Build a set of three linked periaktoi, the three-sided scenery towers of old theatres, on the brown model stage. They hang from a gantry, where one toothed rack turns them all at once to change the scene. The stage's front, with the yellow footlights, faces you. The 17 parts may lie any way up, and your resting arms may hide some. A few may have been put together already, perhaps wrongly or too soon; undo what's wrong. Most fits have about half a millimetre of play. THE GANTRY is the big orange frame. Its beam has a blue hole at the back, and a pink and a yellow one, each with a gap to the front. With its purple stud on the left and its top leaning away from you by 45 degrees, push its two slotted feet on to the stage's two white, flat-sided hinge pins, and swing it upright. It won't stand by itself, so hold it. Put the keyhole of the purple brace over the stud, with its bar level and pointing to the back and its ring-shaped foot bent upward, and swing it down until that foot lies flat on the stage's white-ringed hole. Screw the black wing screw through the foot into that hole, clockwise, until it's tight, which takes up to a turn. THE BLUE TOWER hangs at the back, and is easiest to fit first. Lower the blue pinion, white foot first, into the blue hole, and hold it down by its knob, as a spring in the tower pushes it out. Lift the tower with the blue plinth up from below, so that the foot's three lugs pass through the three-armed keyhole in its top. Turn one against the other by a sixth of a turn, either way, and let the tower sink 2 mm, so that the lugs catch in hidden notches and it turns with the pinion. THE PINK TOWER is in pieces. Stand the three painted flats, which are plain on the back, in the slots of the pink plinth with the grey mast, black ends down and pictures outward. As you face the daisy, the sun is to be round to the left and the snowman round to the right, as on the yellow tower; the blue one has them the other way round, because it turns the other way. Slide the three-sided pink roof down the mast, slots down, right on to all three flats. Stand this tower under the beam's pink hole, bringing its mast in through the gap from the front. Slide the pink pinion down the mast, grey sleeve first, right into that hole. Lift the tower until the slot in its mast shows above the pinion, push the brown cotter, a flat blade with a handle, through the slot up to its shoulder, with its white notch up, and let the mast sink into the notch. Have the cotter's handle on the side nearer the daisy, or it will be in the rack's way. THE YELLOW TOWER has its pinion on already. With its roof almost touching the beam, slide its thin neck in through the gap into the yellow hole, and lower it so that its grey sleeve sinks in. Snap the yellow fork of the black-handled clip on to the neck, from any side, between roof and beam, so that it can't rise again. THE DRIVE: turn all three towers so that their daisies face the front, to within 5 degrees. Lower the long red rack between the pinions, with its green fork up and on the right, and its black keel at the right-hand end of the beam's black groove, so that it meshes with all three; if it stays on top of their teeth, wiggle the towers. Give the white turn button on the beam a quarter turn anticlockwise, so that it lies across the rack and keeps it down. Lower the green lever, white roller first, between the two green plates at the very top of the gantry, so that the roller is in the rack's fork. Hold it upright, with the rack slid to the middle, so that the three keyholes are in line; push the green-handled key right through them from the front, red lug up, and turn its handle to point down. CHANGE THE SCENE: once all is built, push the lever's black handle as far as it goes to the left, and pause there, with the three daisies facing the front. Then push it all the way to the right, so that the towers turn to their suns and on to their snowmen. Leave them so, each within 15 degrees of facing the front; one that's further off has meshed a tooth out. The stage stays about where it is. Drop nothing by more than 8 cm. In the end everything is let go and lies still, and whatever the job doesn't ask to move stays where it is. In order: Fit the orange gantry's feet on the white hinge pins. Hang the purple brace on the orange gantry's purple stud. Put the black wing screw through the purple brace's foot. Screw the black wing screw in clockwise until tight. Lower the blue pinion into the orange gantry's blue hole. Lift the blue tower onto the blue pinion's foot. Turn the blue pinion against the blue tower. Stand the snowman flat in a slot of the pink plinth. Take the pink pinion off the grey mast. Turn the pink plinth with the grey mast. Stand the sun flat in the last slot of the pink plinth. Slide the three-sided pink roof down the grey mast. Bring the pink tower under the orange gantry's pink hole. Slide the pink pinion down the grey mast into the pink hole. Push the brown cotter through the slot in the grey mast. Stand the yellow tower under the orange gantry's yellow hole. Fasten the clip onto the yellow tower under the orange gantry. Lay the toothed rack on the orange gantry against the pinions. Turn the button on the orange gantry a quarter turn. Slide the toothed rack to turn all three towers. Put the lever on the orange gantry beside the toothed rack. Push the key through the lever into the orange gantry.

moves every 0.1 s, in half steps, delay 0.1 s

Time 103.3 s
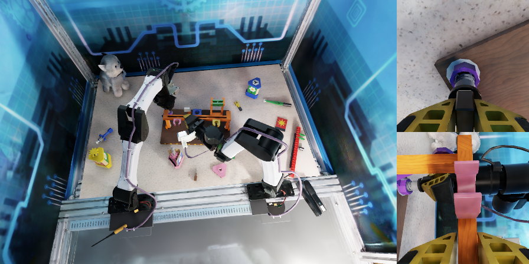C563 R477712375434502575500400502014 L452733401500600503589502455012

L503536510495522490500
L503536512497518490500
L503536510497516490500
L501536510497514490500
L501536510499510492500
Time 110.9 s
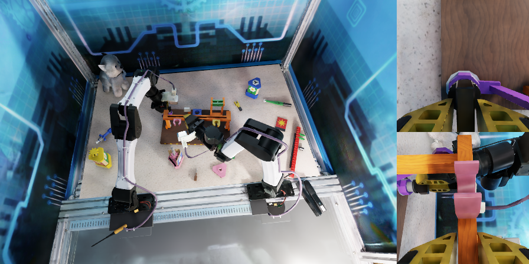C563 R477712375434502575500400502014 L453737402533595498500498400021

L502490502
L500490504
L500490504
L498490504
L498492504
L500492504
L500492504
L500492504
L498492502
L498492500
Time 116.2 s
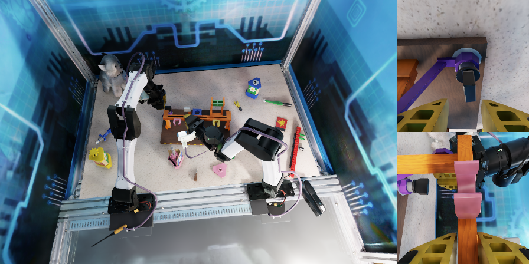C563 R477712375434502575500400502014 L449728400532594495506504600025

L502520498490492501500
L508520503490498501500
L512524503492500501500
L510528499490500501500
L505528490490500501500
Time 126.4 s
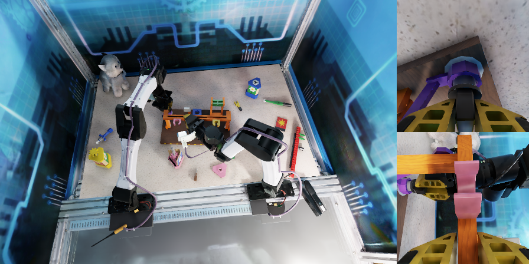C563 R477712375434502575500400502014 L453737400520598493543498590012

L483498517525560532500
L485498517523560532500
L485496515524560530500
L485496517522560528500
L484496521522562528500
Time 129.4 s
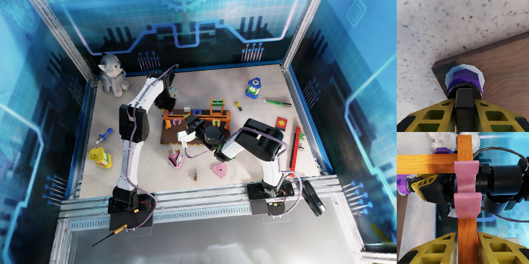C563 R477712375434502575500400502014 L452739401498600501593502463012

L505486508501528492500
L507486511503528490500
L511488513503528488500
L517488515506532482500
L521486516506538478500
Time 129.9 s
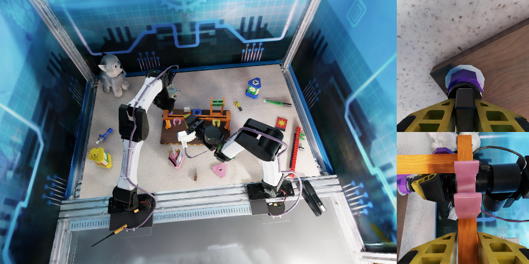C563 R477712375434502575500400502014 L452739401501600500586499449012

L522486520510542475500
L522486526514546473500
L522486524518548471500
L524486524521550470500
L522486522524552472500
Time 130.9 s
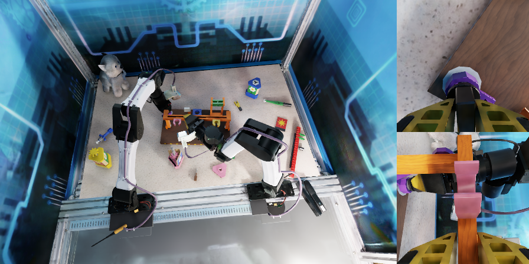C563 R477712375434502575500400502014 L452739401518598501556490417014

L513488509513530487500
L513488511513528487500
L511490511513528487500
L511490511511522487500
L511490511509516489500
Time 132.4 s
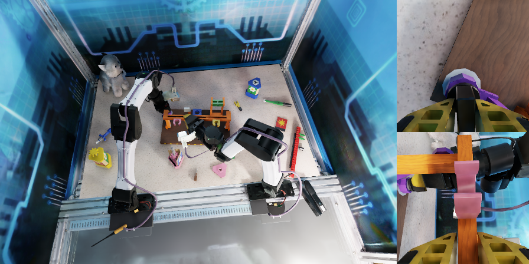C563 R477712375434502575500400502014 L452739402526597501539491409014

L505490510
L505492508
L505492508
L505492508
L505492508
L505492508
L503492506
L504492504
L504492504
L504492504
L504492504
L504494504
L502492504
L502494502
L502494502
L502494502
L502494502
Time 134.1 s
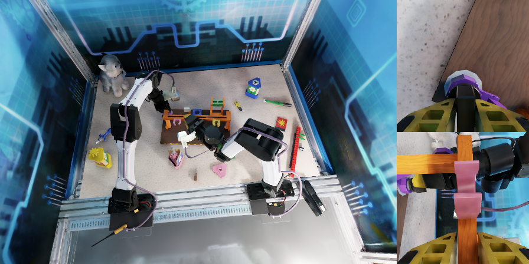C563 R477712375434502575500400502014 L452738402526597502539491408013

L502494502
L502494502
L502494502
L502494502
L502494502
L502494502
L502494502
L504492500504512498500
L504490498504524494500
L504490498506530495500
L504490496507534493500
L504490496505534490500
L504490496503532488500
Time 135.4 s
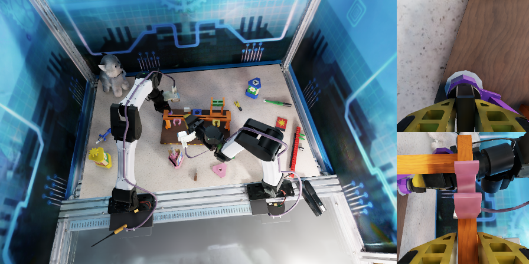C563 R477712375434502575500400502014 L453738402526596502530494405013

L500492496501530490500
L498496496499528490500
L494498496499528494500
L492500495499528494500
L492502495498526496500
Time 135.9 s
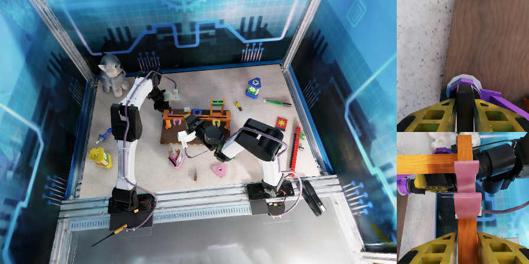C563 R477712375434502575500400502014 L454737402529596502513498401012

L492504497498522496500
L492508497498520498500
L492508497498518498500
L492508497496514498500
L492508497496510498500
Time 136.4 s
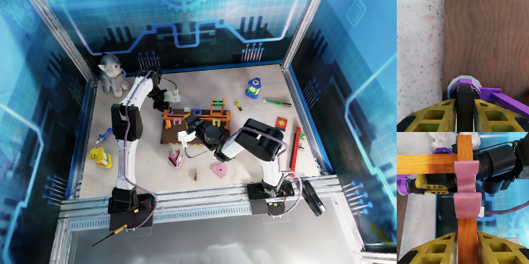C563 R478712375434502575500400502014 L454737402530595500502500400012

L492508497496506498500
L492508497496504498500
L492508497496504498500
L492508497
L492508497
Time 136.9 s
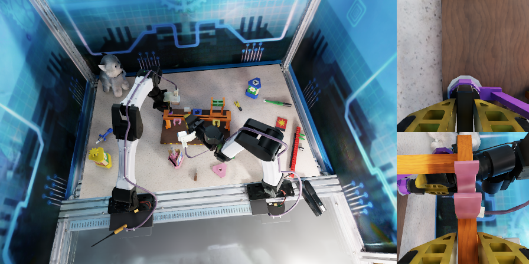C563 R478712375434502575500400502014 L455737402530595500498500400012

L494508497
L496508498
L498508498
L498508498
L498508498
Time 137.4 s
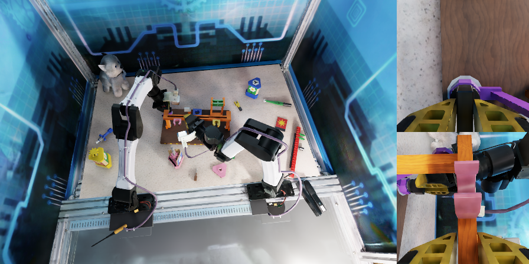C563 R478712375434502575500400502014 L454737402531595499497500400012

L496508498
L496508498
L498508498
L498508498
L498508498
L496508498
L496506498498498502514
L498506498498498502514
L494508497497498506508
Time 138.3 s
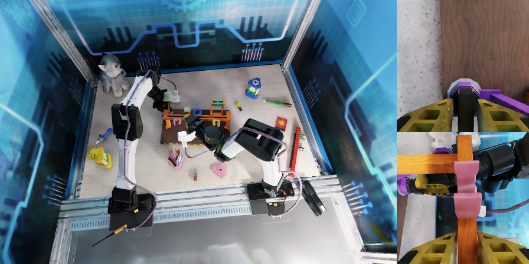C563 R478712375434502575500400502014 L455736402534594498497499400021

L488512497497498508500
L486512499497498508500
L486512499497498508500
L488512497497500508500
L490510497499500508500
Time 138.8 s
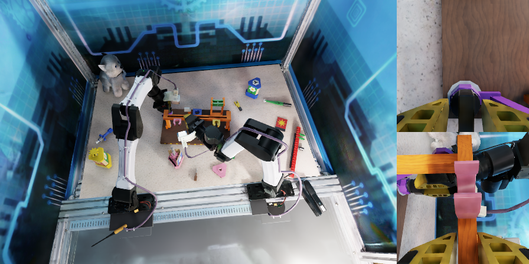C563 R478712375434502575500400502014 L456737402534594498498499400025

L492504499
L494502499
hold
hold
hold
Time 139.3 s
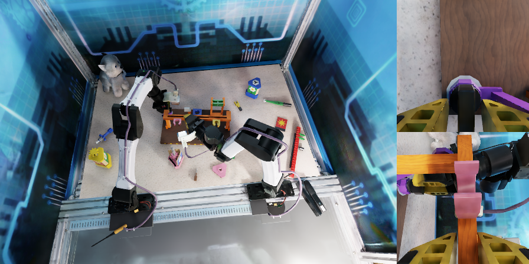C563 R478712375434502575500400502014 L454737402531595498498499400025

hold
L493484491496500500500
L483470483492500501500
L484460495494488501500
L483456513496476500500
L485470513490452501500
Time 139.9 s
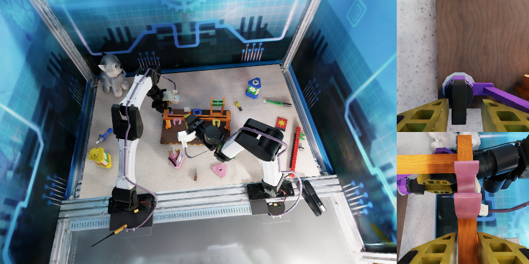C563 R478712375434502575500400502014 L454734401530595497500497400025

L485486509480434502500
L488500499470414501500
L492500501466402503500
L492500503464392503500
L492500503464386503500
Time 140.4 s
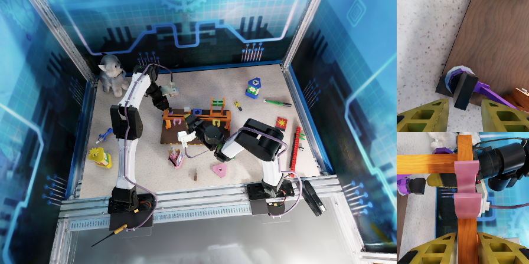C563 R478712375434502575500400502014 L452731403530595497541485410025

L492500505464384503500
L492500505464382503500
L492500505462382503500
L492500505462382503500
L492500505462382503500
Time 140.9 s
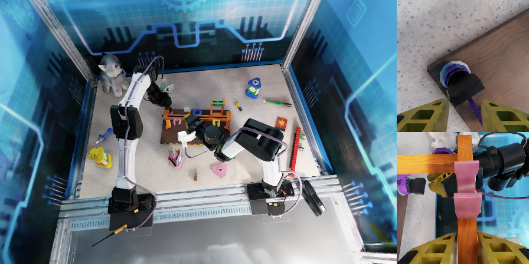C563 R478712375434502575500400502014 L452731402529596496588472461025

L493500507464382503500
L493500507464382503500
L493500507463380505500
L493500507461380505500
L493500507463380505500
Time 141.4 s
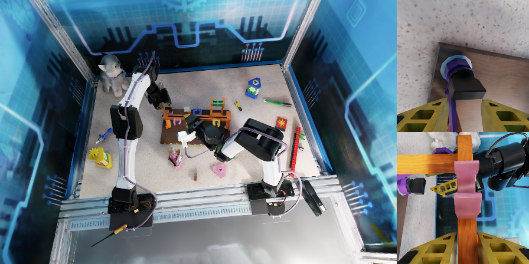C563 R478712375434502575500400502014 L451732402529596494591474533025

L493500507463380505500
L491500507463382505500
L491500507466386503500
L491500507468392503500
L494502505470406503500
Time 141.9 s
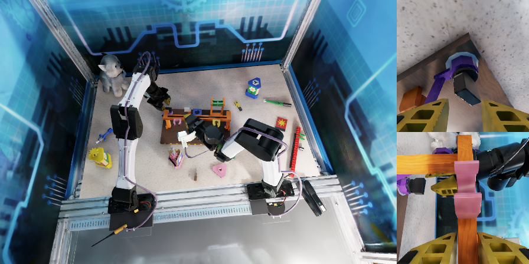C563 R478712375434502575500400502014 L451732401530595493548491587025

L494502505472420504500
L494500501478442502500
L494498499482458500500
L498500496488474499500
L502500500492486499500
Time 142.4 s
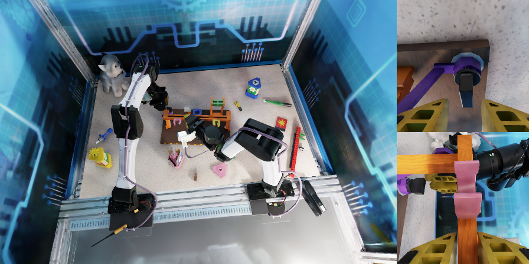C563 R478712375434502575500400502014 L451732401531595492510505599025

L502500502494492497500
L502500502496496498500
hold
hold
hold
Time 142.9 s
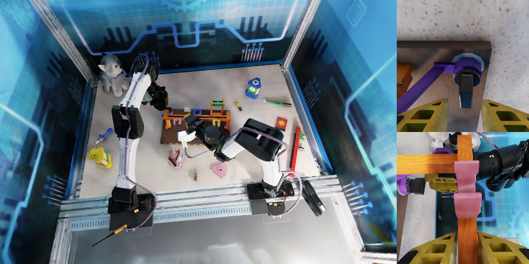C563 R478712375434502575500400502014 L451732401531595491506507600025

hold
L498502502
L496504504500498496500
L496504504
L494504503
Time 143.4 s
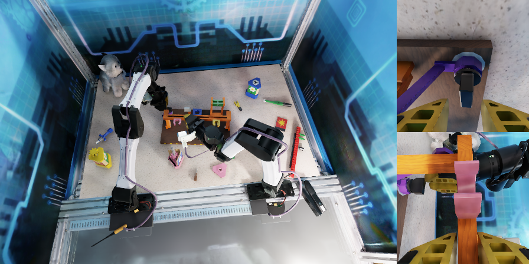C563 R478712375434502575500400502014 L451732401531595491506508600025

L498506504
L501508506
L502510504
L504512504
L504514504
L504516504
L505518506
L505516510506500499500
L507520511506500499500
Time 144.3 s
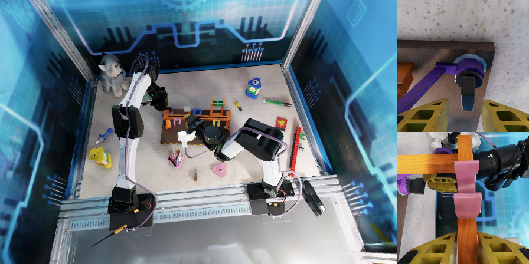C563 R478712375434502575500400502014 L451733400532594490505509599025

L509522509506500499500
L511514511506500499500
L511510509506500499500
L509510507506502499500
L510514505
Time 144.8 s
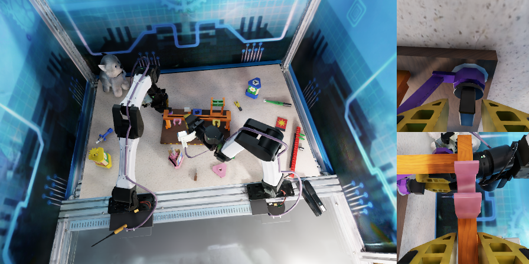C563 R478712375434502575500400502014 L451737400532594489504510599025

L510510505
L509504507506502499500
L509498509508502497500
L509498507506502499500
L509498507506502499500
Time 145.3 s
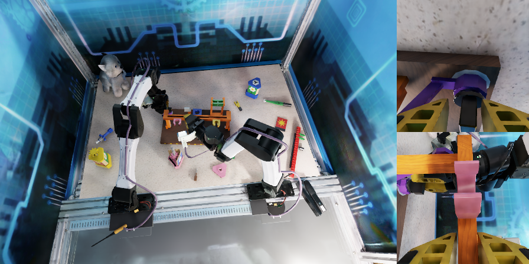C563 R478712375434502575500400502014 L451738400531594489504511599025

L509496507506502499500
L510496505506502499500
L508496503
L506492501
L504490498
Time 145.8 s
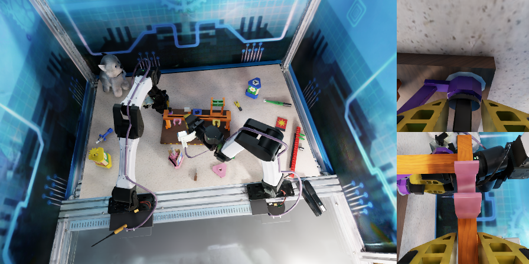C563 R478712375434502575500400502014 L451740401532594490504509600025

L504490498
L504490498
L504490498
L502490498
L500492498
L498492498
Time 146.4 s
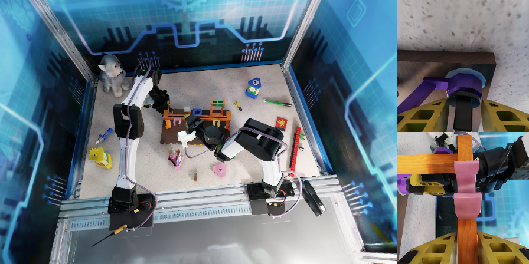C563 R478712375434502575500400502014 L452739401532594491505508600025

L496494498500498500485
L494494499500498500485
L494494501500498500491
L494496499
L494496499
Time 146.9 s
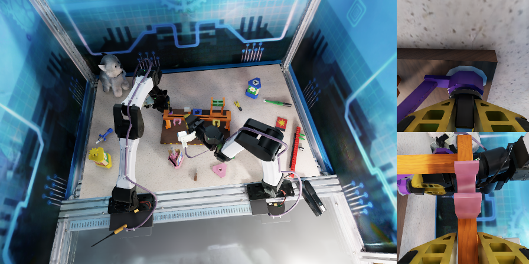C563 R478712375434502575500400502014 L453739401532594491505508600012

L496496500
L498496500
L498496500
L498496498
L500496498
L500496498
L500496498
L498496498
L500496498
L500496498
L500496498
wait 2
L500496498
L494498499504512504500
L488500499509524511500
L486500501513534515500
L484500503514542519500
L483500507518546522500
L483500509520548524500
L481500508520548524500
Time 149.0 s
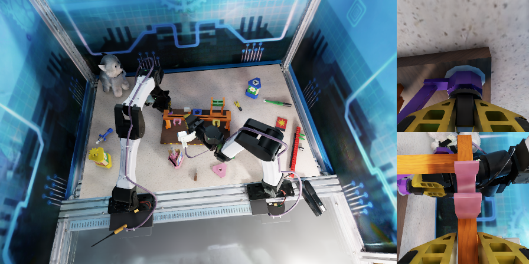C563 R477712375434502575500400502014 L453739401527596491521503598012

L481500508520552528500
L481500510522556530500
L483500511524558530500
L485500513524560528500
L487500513524562528500
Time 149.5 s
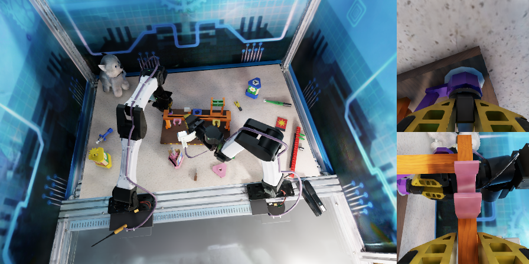C563 R477712375434502575500400502014 L452739401517598494542499591012

L487500511520562526500
L487500507518564526500
L489502507516566523500
L487502509516566523500
L489502509516564523500
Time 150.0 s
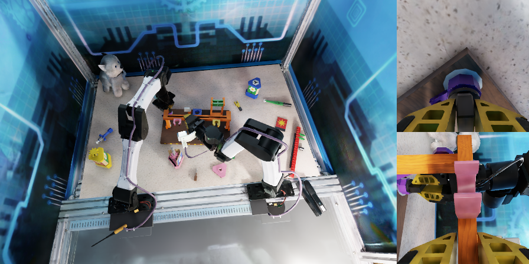C563 R477712375434502575500400502014 L452739402507600498566497575013

L489502511516564523500
L491502509514564523500
L497504510514566519500
L499504510513564517500
L501504508511564513500
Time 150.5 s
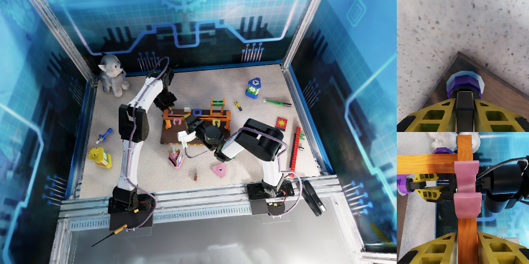C563 R477712375434502575500400502014 L451738402500600502586499551012

L499504506509564513500
L499504506509562511500
L499504506507560509500
L498504504507560509500
L498504504505556508500
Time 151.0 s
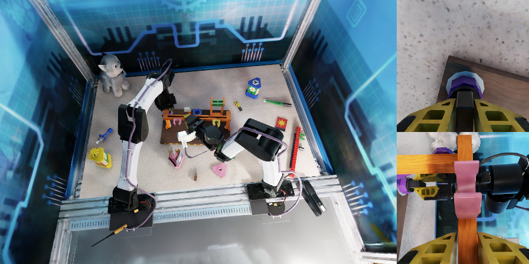C563 R477712375434502575500400502014 L452738402499600505597500523012

L496504502505550506500
L496502500503546506500
L496502500503542506500
L496502498501540506500
L494502497501538506500
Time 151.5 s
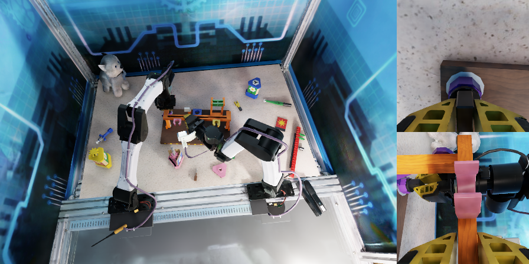C563 R477712375434502575500400502014 L452738403499600506600501502012

L494502496499538506500
L494500496497538506500
L493500493497536506500
L491498491496536506500
L491498489494536505500
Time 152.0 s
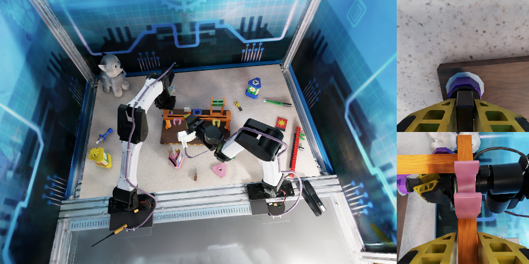C563 R477712375434502575500400502014 L452738403499600507599502486012

L493498489492536505500
L495498490490536503500
L497498494490536503500
L500500496490536501500
L500502496492536499500
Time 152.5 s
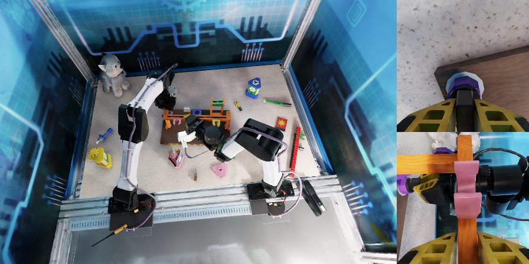C563 R477712375433502575500400502014 L452738403499600505596502471012

L500500496492536497500
L500500496492538495500
L502502498495540494500
L504504500495542492500
L504504502497540492500
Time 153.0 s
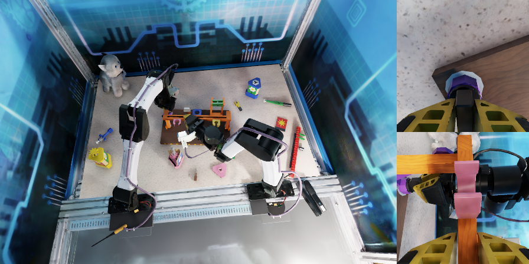C563 R477712375433502575500400502014 L452738402501600502592500460013

L502504504497538492500
L502504504499536490507
L500504502499536490500
L500506502499532492500
L500506502501528494500
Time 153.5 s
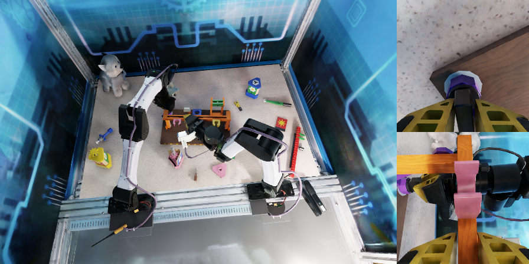C563 R477712375433502575500400502014 L453738402504600501588497453014

L498506502501526494500
L498506502501526494500
L498506502501526494500
L498506502500524496500
L498506502500522496500
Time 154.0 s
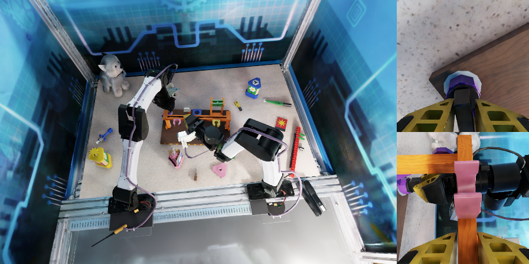C563 R477712375433502575500400502014 L453738402505600500587496450014

L498506502500520498500
L498506502500518498500
L498506502500516500507
L498506502502514500500
L498506504502510502500
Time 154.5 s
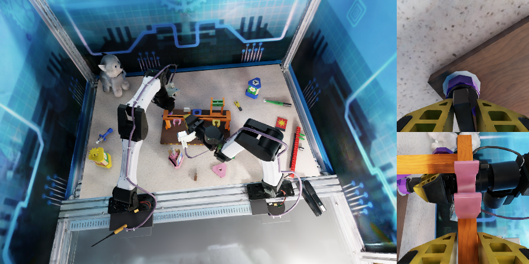C563 R477712375433502575500400502014 L453738402508600500583493445016

L498506504
L498506504
L498506504
L498506504500500504514
L498506504500500504510
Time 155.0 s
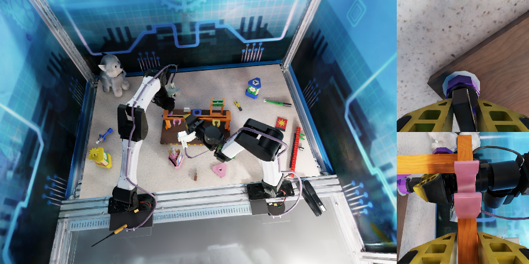C563 R477712375433502575500400502014 L453738402508600500580493441019

L498506504500492502505
L499512506500484502500
L499514506500482502500
L499514506500482502500
L500514504500484502500
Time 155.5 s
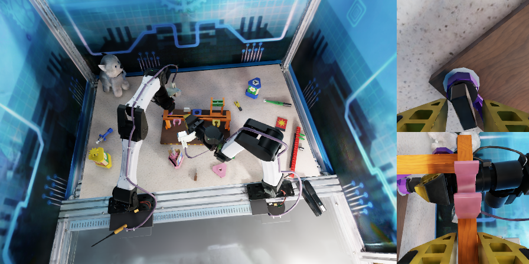C563 R477712375433502575500400502014 L453737402508600500577494437027

L502514504500486500500
L502514504500490500500
L502512502
L502508502
L502506500
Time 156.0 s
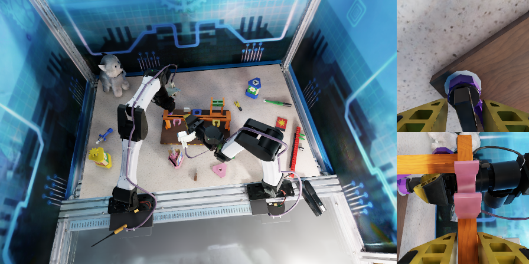C563 R477712375433502575500400502014 L453738403508600500581494442027

L502504500
L502504498
L502504498
L502504498
L502504498
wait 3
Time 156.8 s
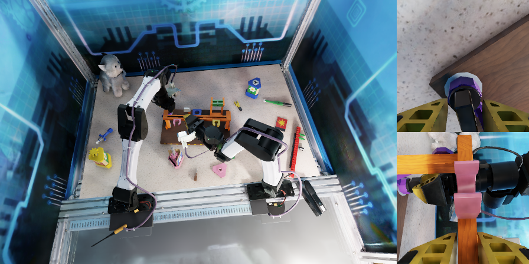C563 R477712375433502575500400502014 L453739403508600500582494443027

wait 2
R502500502500502500518
R502500502500502500518
R502500500500500500515
R495490494
R495490494
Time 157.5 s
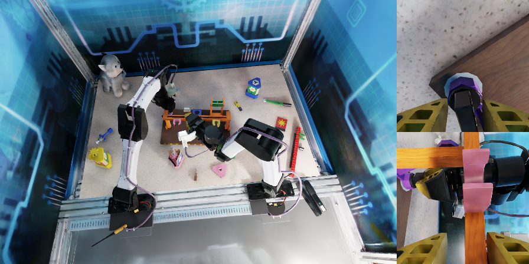C563 R478713376435504576499400504030 L453739403508600500582494443027

R495490494
R495490494
R495490494
R495490494
R494490496
R494490496
R496490496
R496492496
R496494498
R498496498
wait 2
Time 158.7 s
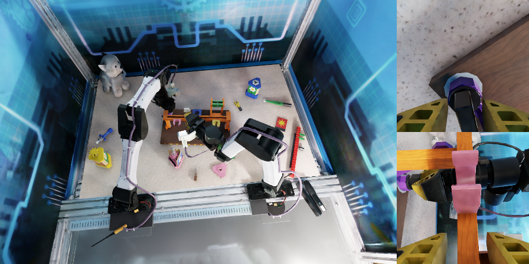C563 R478712375435502576500400503031 L453739403508600500582494443027

hold
L493478485494500501500
L488456473488500505500
L487444487496500506500
L489442507503502506500
